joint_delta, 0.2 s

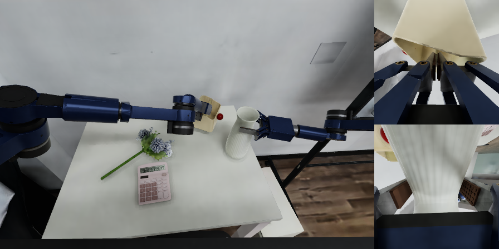R joints -37 36 -71 34 -66 -140, 494 -208 192, 23 97 1, -97 23 -1, 69. L joints 4 95 -57 -43 50 103, 624 -91 139, 66 -29 -69, 41 91 0, 2. Torso joints 72. Base. Camera 23 -1 678, 69 -1 -73, -1 -100 0

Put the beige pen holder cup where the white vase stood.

R498499499500502499489 L508523538501486510498 B500500500
